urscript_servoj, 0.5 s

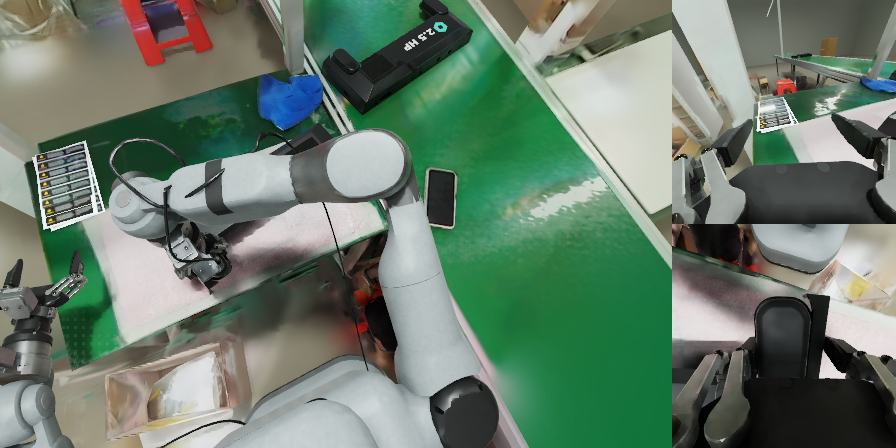R joints -129 -85 96 83 20 35 -74, 416 71 47, -7 -1 -100, -25 97 1, 72. L joints 75 -49 -51 -119 -45 32 10, 546 340 129, 94 -23 -24, -24 -97 -1, 100. Camera 137 -56 880, 29 -20 -94, -43 -90 7
servoj([-2.2552, -1.4791, 1.6728, 1.4482, 0.3568, 0.6112, -1.2880]) # right
rq_move(71) # right
servoj([1.3175, -0.8473, -0.8859, -2.0845, -0.7817, 0.5568, 0.1780]) # left
rq_move(0) # left

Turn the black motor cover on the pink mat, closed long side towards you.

servoj([-2.2431, -1.4334, 1.6481, 1.3832, 0.4351, 0.5089, -1.3245]) # right
rq_move(175) # right
